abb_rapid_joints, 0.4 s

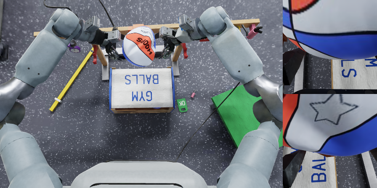R joints 3 53 -36 69 27 -18 -70, 568 -53 404, 0 71 -71, 100 0 0, 94. L joints -2 -49 36 -72 -28 19 70, 559 58 406, 0 -71 -71, -100 0 0, 94. Camera 155 -8 1213, 24 1 -97, 0 -100 -1
T_ROB_R: MoveAbsJ [3.2,52.5,-36.2,69.1,27.1,-18.3,-70.4], vmax, fine, tool0;
T_ROB_R: g_MoveTo 94.0;
T_ROB_L: MoveAbsJ [-1.7,-49.3,35.7,-71.7,-27.7,18.6,69.9], vmax, fine, tool0;
T_ROB_L: g_MoveTo 94.3;

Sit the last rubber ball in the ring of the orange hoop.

T_ROB_R: MoveAbsJ [3.3,52.3,-36.2,69.2,26.9,-18.4,-70.4], vmax, fine, tool0;
T_ROB_R: g_MoveTo 94.4;
T_ROB_L: MoveAbsJ [-1.7,-49.2,35.7,-71.6,-27.5,18.7,69.8], vmax, fine, tool0;
T_ROB_L: g_MoveTo 94.6;
